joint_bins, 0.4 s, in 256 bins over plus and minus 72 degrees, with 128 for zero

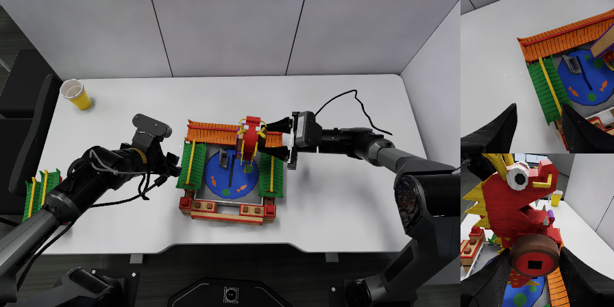R joints 6 110 -56 -89 -71 35, 348 -76 195, 15 96 -22, 99 -14 10, 51. L joints -27 73 -49 2 37 -2, 296 166 204, 48 -23 -85, -42 -91 0, 48. Camera 2 -5 852, 42 2 -91, 1 -100 -2

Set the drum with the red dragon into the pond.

135 129 126 133 132 130 27 128 128 128 128 128 128 126
